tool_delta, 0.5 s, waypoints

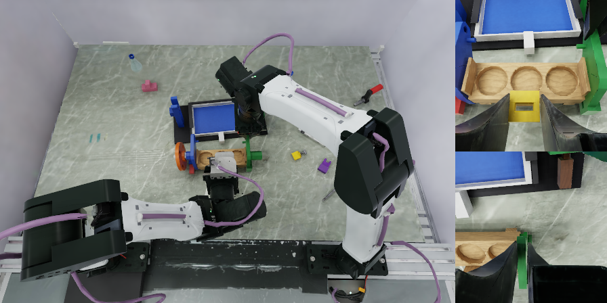R 57 640 328, 2 96 27, 100 -2 2, 10. L -17 656 237, -4 27 96, 100 -2 5, 30. Camera 720, 0 92 39, 100 0 0

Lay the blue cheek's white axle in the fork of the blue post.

R506497505503501500490 L497499501500499502470
